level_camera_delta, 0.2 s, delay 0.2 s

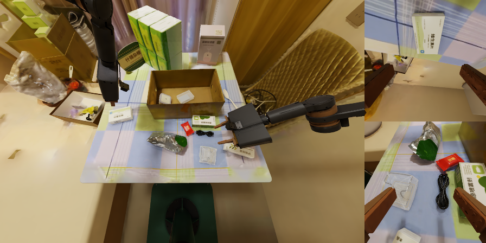R 151 402 123, -77 63 -13, -6 12 99, 62. L -284 339 267, -43 90 -10, 26 1 -97, 71. Base. Head 0 66. Camera 494, 0 91 41, 100 0 0

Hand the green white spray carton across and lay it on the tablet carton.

R518524548508508517499 L500500500500500500501 B500500500
